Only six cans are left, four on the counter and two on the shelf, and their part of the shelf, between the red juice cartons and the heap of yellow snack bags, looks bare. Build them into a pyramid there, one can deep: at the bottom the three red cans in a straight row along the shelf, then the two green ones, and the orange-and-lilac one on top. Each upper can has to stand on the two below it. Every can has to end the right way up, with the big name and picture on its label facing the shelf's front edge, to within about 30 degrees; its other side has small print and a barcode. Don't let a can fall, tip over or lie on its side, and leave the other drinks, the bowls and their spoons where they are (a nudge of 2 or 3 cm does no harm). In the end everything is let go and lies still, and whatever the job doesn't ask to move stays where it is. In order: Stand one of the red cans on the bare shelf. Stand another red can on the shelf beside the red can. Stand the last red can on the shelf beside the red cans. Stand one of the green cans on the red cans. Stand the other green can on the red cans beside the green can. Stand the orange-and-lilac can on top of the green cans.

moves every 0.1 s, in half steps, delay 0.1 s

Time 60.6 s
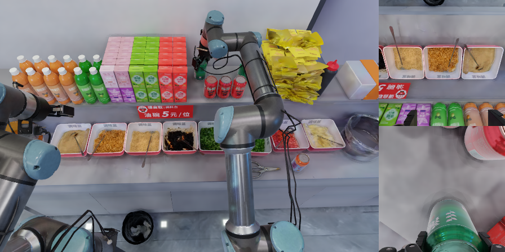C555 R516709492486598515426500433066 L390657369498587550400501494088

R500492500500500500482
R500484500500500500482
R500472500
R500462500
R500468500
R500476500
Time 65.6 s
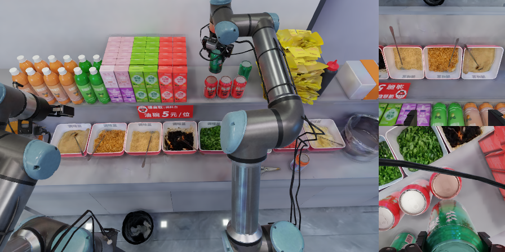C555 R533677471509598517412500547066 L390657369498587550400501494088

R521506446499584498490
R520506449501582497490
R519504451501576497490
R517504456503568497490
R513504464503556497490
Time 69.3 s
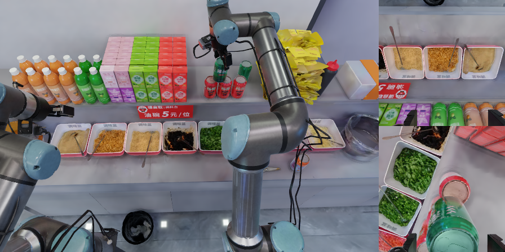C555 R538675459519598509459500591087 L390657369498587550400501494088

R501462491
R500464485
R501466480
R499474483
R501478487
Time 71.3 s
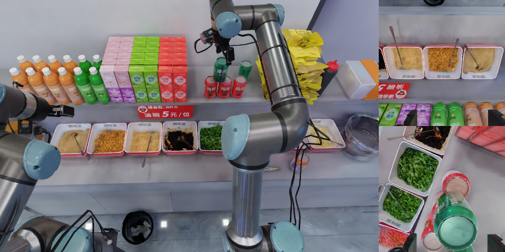C555 R541669460521597509461500592087 L390657369498587550400501494088

R697638670506540478500
R653608625504530483500
R679626630504534479500
R662616609503530481500
R623590579503524486500
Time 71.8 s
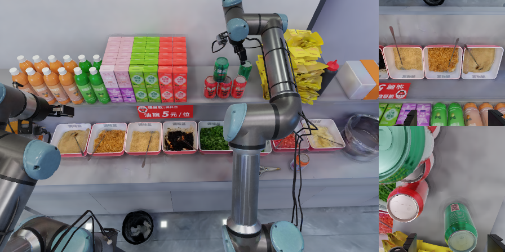C555 R566686482532595507478500598087 L390657369498587550400501494088

R583562550503516490500
R548538528500510496500
R525522513
R514514507
R508510503
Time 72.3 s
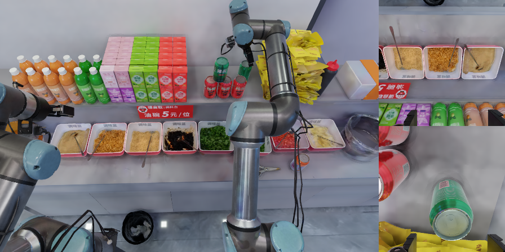C555 R578694489537593505487500599087 L390657369498587550400501494088

R504508500
R502504499
hold
hold
hold
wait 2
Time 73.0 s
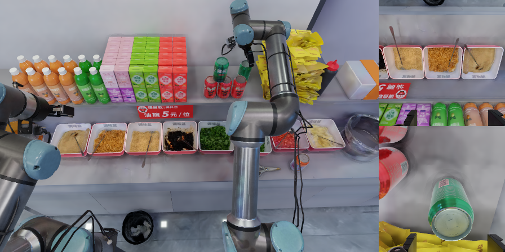C555 R579696490537593504487501599087 L390657369498587550400501494088

hold
R498496501
R498496501
R498496501
R496506500502510504500
R494518496501520508500
R492528497500530511500
R492542497499536513500
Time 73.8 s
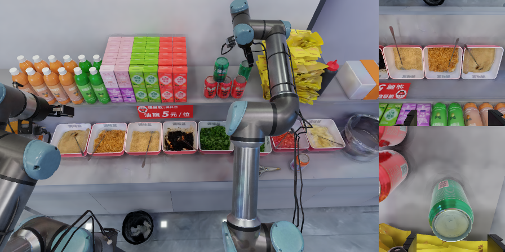C555 R578696489536593504490500600087 L390657369498587550400501494088

R493548499500540515500
R493548499500540515500
R496540500499532513500
R496538500501530513500
R498536501501528513500
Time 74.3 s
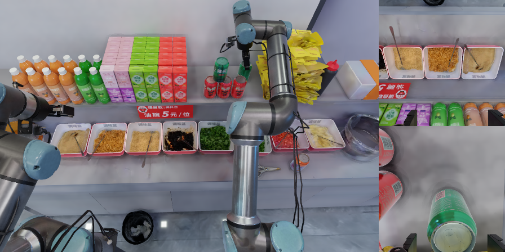C555 R577701489529596498509500600087 L390657369498587550400501494088

R498534501500526511500
R498534501500520511500
R498534501500512511500
R498530501501508508500
R500528500500504506500
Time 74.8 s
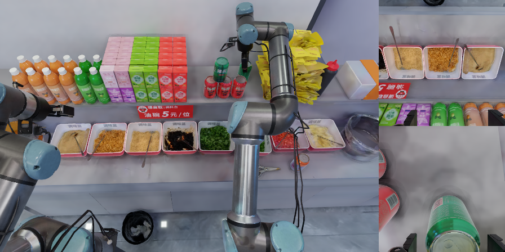C555 R576706489523597495520500598087 L390657369498587550400501494088

R501520502
R503516501
R503512501
R503508501
R502504499
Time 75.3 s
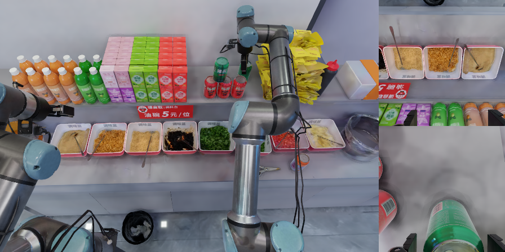C555 R576709489521598495521500598087 L390657369498587550400501494088

R502502499
R502502499500500500461
R502500499500500500461
R502500499500500500461
hold
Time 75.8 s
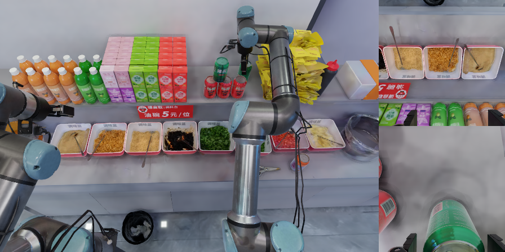C555 R576709489520598495522500598082 L390657369498587550400501494088

R500500500500500500472
R500500500500500500482
R500492500500500500482
R500484500500500500482
R500472500
R501466502
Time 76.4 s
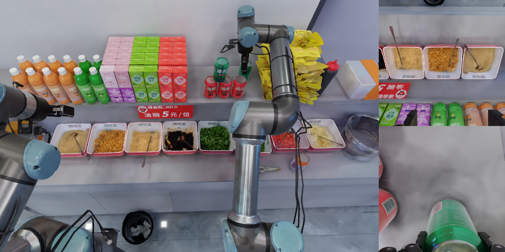C555 R576708489520598496522500598066 L390657369498587550400501494088

R501474502
R501482502
R500492500
hold
hold
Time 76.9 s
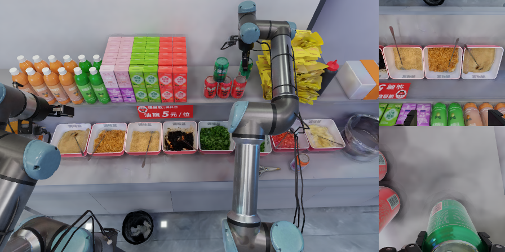C555 R576704489520598496522500598066 L390657369498587550400501494088

R498504501
R498504501
hold
hold
hold
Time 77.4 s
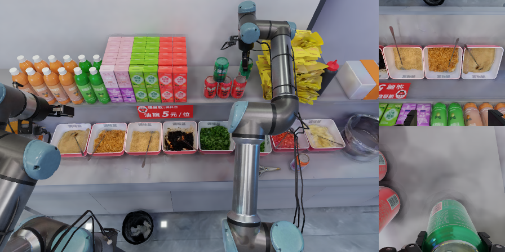C555 R576704489520598495522500598066 L390657369498587550400501494088

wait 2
R508454471500512500490
R523354398500538500490
R534262320500564500490
R533278333500558500490
R524332369500546500490
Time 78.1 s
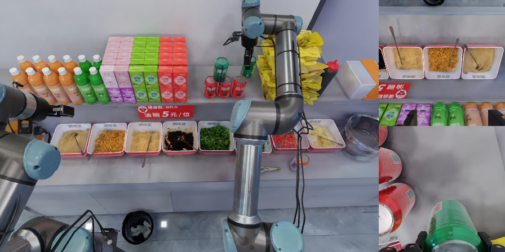C555 R578691480520598493534500594066 L390657369498587550400501494088

R520358379500540500490
R512406419500526500490
R509434442502518499490
R505460465502510499490
R505478481
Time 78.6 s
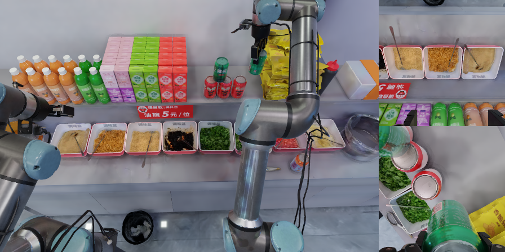C555 R580671464518598489551500586066 L390657369498587550400501494088

R504486490
R504490494
R503494497
R502496499
hold
